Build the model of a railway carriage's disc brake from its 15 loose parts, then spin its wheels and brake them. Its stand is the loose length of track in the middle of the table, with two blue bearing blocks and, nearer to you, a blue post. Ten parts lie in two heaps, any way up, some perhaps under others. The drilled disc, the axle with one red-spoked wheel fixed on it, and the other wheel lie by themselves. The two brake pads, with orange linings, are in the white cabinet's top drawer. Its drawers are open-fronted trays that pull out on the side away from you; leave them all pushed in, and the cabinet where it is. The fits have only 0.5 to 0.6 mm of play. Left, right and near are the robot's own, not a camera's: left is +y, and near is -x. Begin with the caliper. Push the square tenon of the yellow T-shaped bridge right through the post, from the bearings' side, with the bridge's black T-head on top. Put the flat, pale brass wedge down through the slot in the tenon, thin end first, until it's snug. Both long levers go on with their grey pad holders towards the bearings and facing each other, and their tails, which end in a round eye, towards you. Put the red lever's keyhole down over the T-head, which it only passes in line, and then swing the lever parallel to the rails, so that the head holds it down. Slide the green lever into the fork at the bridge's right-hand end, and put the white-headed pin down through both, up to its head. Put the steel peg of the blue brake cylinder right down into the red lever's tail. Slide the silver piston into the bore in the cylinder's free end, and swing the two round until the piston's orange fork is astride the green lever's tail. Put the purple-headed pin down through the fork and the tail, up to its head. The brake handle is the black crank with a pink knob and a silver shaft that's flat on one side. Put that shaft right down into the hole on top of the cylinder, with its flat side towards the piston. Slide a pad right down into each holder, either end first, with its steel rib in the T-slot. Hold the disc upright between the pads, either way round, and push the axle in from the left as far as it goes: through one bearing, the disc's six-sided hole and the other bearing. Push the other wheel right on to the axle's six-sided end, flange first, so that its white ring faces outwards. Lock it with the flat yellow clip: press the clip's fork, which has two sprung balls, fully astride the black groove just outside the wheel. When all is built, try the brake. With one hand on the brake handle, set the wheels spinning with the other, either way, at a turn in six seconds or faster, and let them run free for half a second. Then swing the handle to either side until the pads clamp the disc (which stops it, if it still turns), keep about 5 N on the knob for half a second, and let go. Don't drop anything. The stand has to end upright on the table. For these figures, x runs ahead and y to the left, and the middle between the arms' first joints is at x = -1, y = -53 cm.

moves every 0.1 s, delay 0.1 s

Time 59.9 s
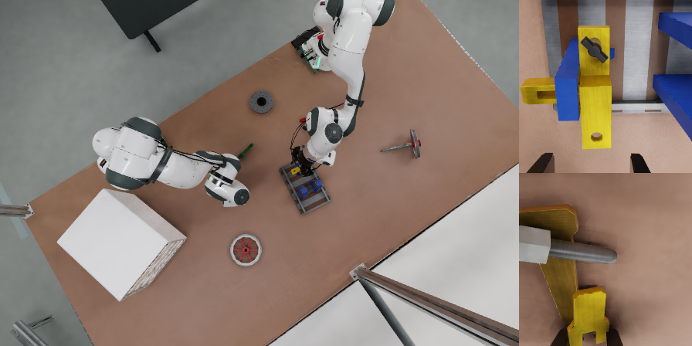C580 R448866305464587534431500428025e407709297 L539827310475595483546496411052e578710424

hold
hold
hold
hold
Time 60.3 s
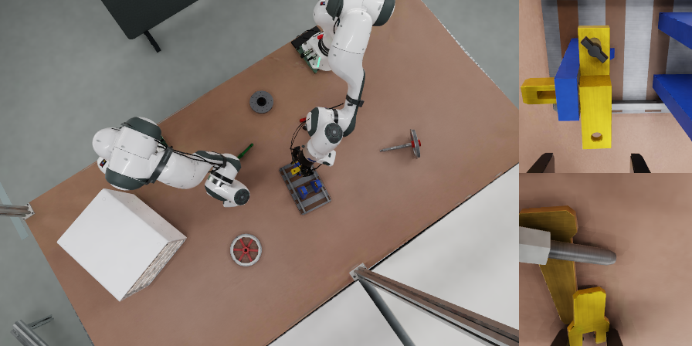C580 R448866305464587534431500427025e406709297 L539827310475595483546496411052e578710424

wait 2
R498499500
R496499501
R493497501
R490494502
R488484502
R486474502
R486464492500502499490
R486457483500503498490
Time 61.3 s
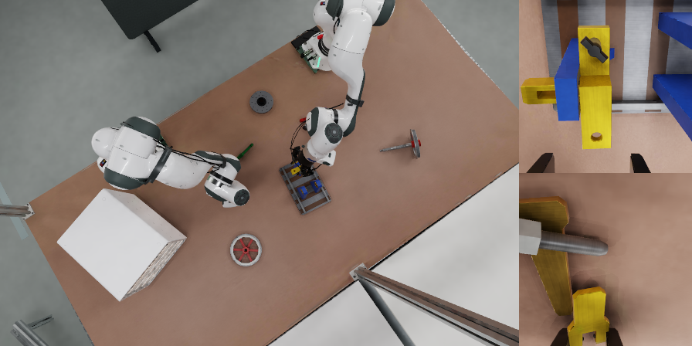C580 R446862303462586534431498428025e403707298 L539827310475595483546496411052e578710424

R484461465500507498490
R482469451500509497490
R480485439501512497490
R480497432502512498490
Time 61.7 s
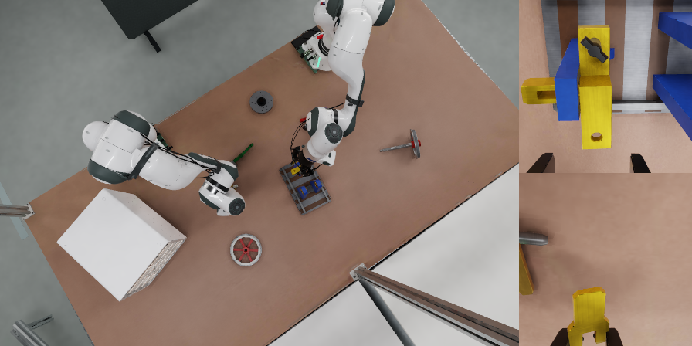C580 R441854287467587536424498435025e397704298 L539827310475595483546496411052e578710424

R484510440502510499490
R489518451502507499490
R496527471502504500490
R501533486
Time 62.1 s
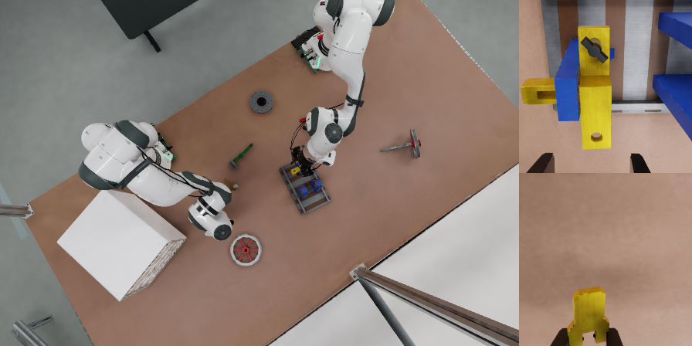C580 R437856272470587540418499442025e396706293 L539827310475595483546496411052e578710424

R505531495
R505527499
R505519499
R504513498
